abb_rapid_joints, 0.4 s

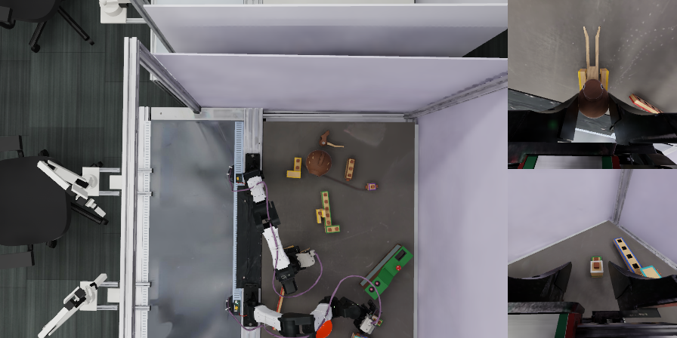R joints 7 122 64 49 36 10, 556 -336 90, 86 -49 -13, -50 -86 -7, 77. L joints -71 121 104 -74 -23 -90, 168 -66 82, 35 14 -93, 34 -94 -2, 54. Camera 56 289 2009, -3 2 -100, 100 1 -3
T_ROB_R: MoveAbsJ [6.9,122.3,64.1,49.5,36.3,10.0], vmax, fine, tool0;
T_ROB_R: g_MoveTo 77.2;
T_ROB_L: MoveAbsJ [-71.0,121.4,104.2,-74.4,-22.6,-90.2], vmax, fine, tool0;
T_ROB_L: g_MoveTo 53.8;

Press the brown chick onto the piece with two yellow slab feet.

T_ROB_R: MoveAbsJ [6.9,123.5,62.8,45.5,35.8,10.7], vmax, fine, tool0;
T_ROB_R: g_MoveTo 76.8;
T_ROB_L: MoveAbsJ [-71.1,121.2,104.4,-74.6,-25.5,-90.9], vmax, fine, tool0;
T_ROB_L: g_MoveTo 12.8;
